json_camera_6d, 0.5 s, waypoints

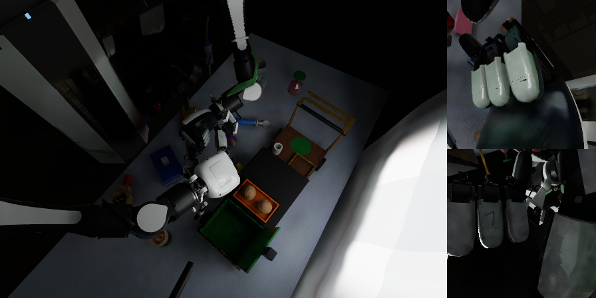R -45 39 634, -31 -54 78, -93 34 -14, 43, tips 39 101 68, 40 35 75, 23 74 8, 39 72 -5, 53 72 -17. L -46 41 670, 8 93 36, -99 10 -5, 46, tips 29 -107 73, 30 -36 77, 19 -74 9, 32 -73 -5, 47 -73 -20. Camera 717, 0 -41 -91
{"right": {"position": [-0.045, 0.039, 0.634], "rotation": [0.187, 0.775, 0.604, -0.931, 0.335, -0.142], "gripper": 0.043, "thumb": [0.039, 0.101, 0.068], "index": [0.040, 0.035, 0.075], "middle": [0.023, 0.074, 0.008], "ring": [0.039, 0.072, -0.005], "little": [0.053, 0.072, -0.017]}, "left": {"position": [-0.046, 0.041, 0.670], "rotation": [0.078, 0.350, -0.934, -0.994, 0.099, -0.045], "gripper": 0.046, "thumb": [0.029, -0.107, 0.073], "index": [0.030, -0.036, 0.077], "middle": [0.019, -0.074, 0.009], "ring": [0.032, -0.073, -0.005], "little": [0.047, -0.073, -0.020]}}

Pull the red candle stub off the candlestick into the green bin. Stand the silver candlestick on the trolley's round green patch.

{"right": {"position": [-0.046, 0.043, 0.648], "rotation": [0.182, 0.777, 0.602, -0.934, 0.329, -0.141], "gripper": 0.040, "thumb": [0.039, 0.102, 0.068], "index": [0.040, 0.034, 0.075], "middle": [0.023, 0.074, 0.008], "ring": [0.039, 0.072, -0.005], "little": [0.053, 0.072, -0.017]}, "left": {"position": [-0.045, 0.056, 0.675], "rotation": [0.077, 0.352, -0.933, -0.994, 0.100, -0.044], "gripper": 0.052, "thumb": [0.029, -0.107, 0.073], "index": [0.030, -0.036, 0.076], "middle": [0.019, -0.074, 0.009], "ring": [0.032, -0.073, -0.005], "little": [0.047, -0.073, -0.020]}}
